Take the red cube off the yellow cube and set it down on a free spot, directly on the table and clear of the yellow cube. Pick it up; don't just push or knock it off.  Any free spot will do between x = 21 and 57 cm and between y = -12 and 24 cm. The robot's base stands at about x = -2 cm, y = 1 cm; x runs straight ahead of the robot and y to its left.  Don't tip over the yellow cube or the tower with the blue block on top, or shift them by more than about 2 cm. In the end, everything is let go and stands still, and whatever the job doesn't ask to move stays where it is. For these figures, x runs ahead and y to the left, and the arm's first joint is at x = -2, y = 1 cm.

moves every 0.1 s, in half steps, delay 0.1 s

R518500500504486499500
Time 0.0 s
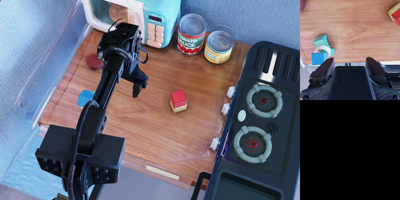C564 R485684345491599487410497544052

R537498507512470498500
R558500506511468495500
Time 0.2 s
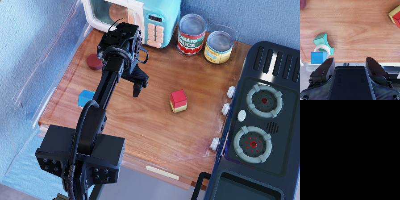C564 R486684345491599488406495533052

R578502506511474495500
R572502507511482495500
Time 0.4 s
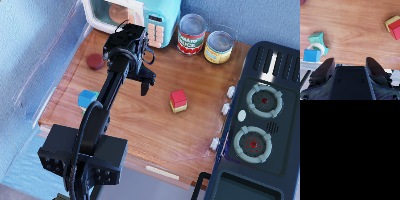C564 R492685345492599489403495522052

R576506508511484493500
R580508509511476493500
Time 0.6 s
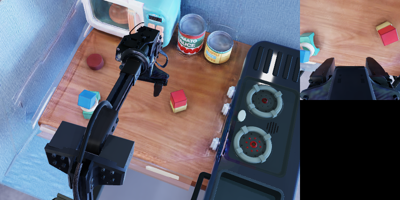C564 R498686345493599492401495516052

R574508508509480495500
R566512507509482493500
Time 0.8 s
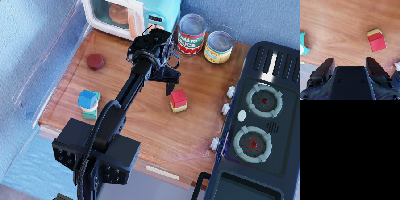C564 R504687346494600493400495507052

R557516508511480493500
R548516506509480493500
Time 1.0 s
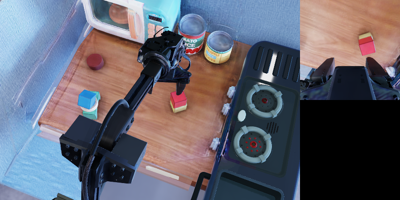C564 R509689346496600496400496499052

R535508507507488493500
R523510507505486495500
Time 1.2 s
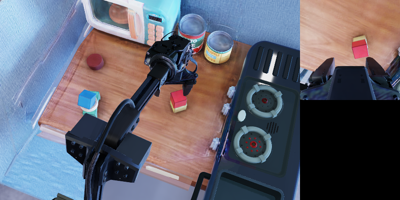C564 R511691346496600497400496495052

R517512506504482497500
R513514506503484496500
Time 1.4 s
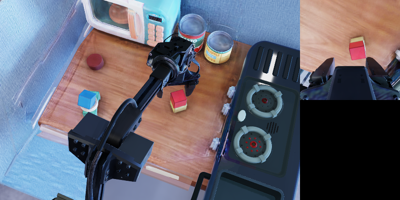C564 R512692346497600497401497489052

R511512506503486496500
R511510506504486497500
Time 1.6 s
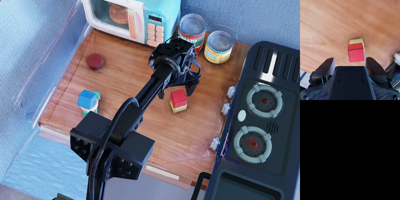C564 R512694347497600497401497485052

R512510504504480497500
R510512503503474496500
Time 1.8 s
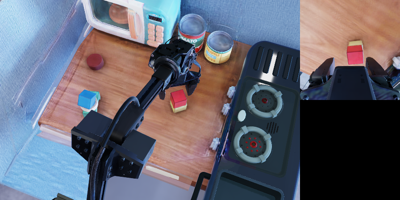C564 R513694347498600499402498478052

R506512501500478498500
R506506501502488498500
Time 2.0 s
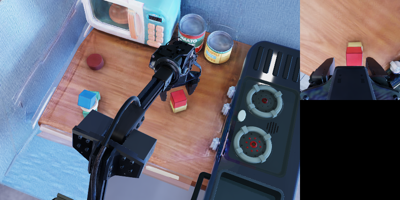C564 R513696347498600498404497471052

R508500503503496496500
R506500503
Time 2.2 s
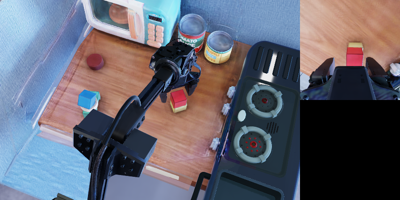C564 R513696347498600498405497470052

R508498503
R506498503
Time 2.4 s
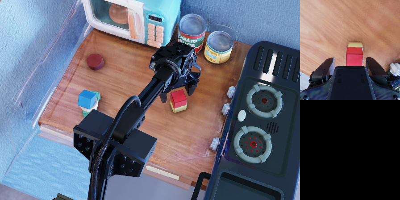C564 R513696347498600498405498470052

R506498503
R504498503
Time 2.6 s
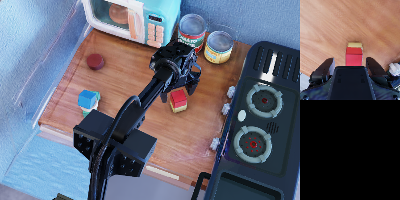C564 R513696347498600499405498469052

hold
hold
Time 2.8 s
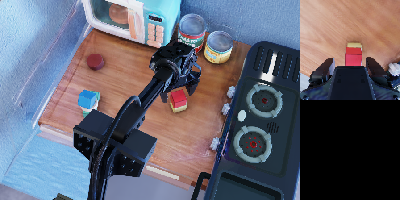C564 R514696347499600499405498469052

R504510499
R509518495502498500500
R507514495
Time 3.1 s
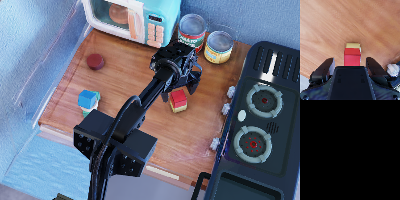C564 R515697347500600500405500468052

R503514494
R498516498
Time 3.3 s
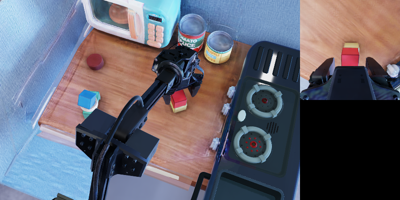C564 R515698347500600500405500468052

R496518497
R496518497
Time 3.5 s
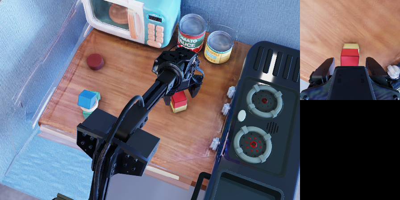C564 R515700347500600500405500468052

R496518497
R496514499
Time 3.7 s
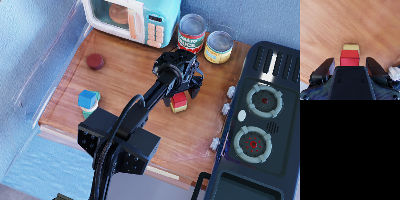C564 R515701347500600500405500468052

R498510498498498502464
R498504498498498502464
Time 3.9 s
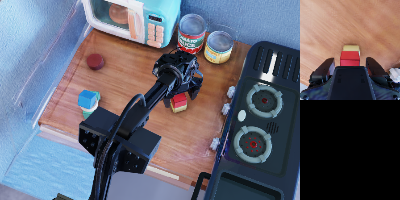C564 R515702347499600500405499468039

R498502500500500502478
R498502500500502502486
